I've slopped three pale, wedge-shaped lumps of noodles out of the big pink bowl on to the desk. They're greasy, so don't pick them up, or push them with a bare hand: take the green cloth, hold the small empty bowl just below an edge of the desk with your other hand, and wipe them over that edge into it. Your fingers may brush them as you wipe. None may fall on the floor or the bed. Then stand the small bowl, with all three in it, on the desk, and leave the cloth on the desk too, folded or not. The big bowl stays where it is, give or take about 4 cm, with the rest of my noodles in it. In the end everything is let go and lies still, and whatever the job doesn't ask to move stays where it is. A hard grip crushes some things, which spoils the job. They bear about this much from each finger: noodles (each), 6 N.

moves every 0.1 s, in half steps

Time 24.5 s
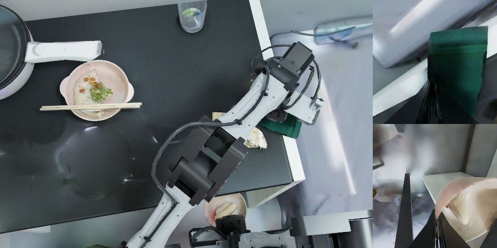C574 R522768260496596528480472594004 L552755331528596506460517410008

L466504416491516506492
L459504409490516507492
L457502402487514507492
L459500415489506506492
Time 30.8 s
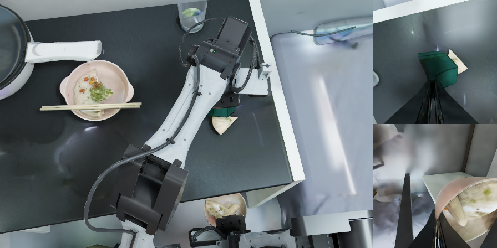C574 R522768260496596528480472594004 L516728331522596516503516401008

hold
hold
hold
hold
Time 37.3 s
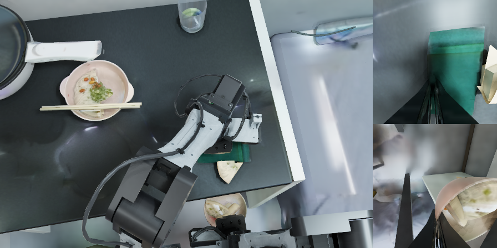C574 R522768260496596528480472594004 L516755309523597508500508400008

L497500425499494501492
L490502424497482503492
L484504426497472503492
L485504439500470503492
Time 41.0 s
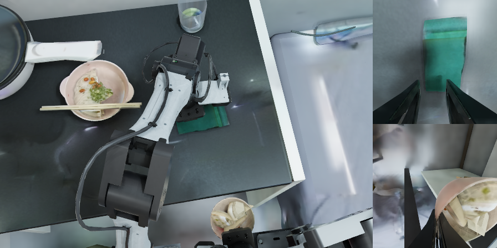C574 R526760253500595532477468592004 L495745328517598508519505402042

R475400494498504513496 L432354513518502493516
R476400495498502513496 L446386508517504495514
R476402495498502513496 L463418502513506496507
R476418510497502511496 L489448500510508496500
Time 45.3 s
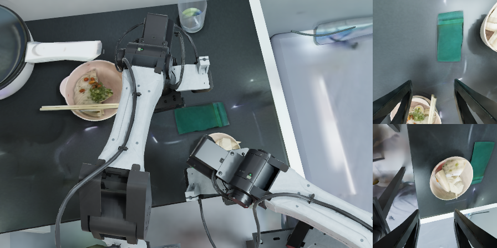C574 R520722286499598521479479595048 L486726329520597515517512402060

R490480501504502507500
R492482500503500506500
R490480501503500506500
R490480501504500507500
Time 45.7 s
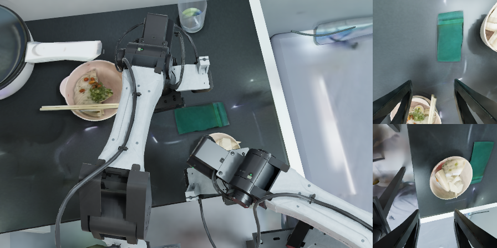C574 R520721286499598521479479595048 L486726329520597515517512402060

R490484501503500506500
R496492499
R497496500
hold
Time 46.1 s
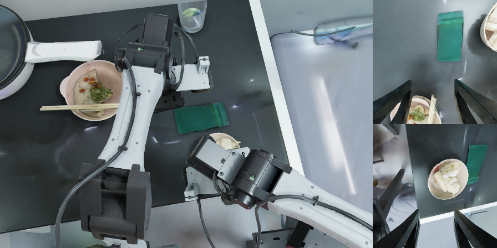C574 R519719286497597522479477595048 L486726329520597515517512402060

hold
hold
hold
hold
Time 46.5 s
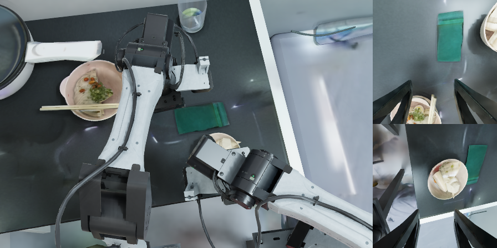C574 R519719286497597523479477595048 L486726329520597515517512402060

hold
hold
hold
hold
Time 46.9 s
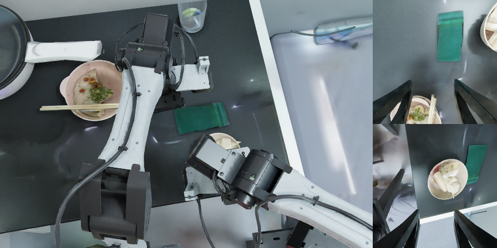C574 R519719286497597523479477595048 L486726329520597515517512402060

hold
hold
hold
hold
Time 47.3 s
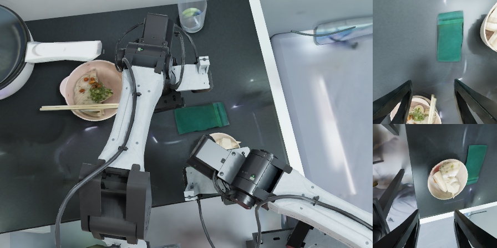C574 R519719286497597523479477595048 L486726329520597515517512402060

done
